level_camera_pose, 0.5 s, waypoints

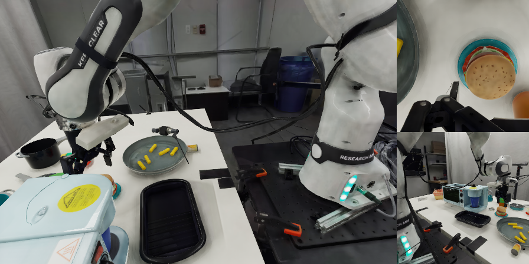R -316 376 452, 0 100 0, -41 0 -91, 88. Camera 461, -2 47 88, 100 4 0
R421594363500600500459500409088

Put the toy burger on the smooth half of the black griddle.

R421608363500600500459500409088
